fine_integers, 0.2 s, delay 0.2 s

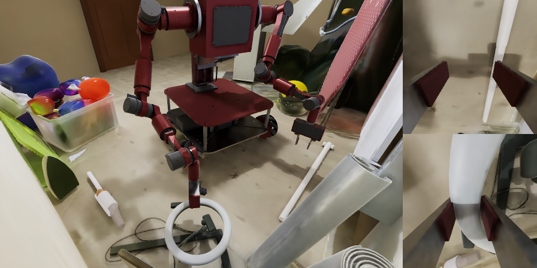R 510 -438 119, -1 1 -100, 89 -45 -1, 30. L 503 304 158, 1 0 -100, 95 30 1, 61. Base. Camera 1006 -690 873, -71 41 -56, 50 87 0
50987,-43822,11866,-26677,-16386,71,2987,50298,30381,15778,18536,25272,100,6063,0,0,0

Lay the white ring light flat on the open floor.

50964,-43822,11848,-26666,-16394,82,0,50300,30373,15767,18536,25274,97,5936,-1856,-3,0
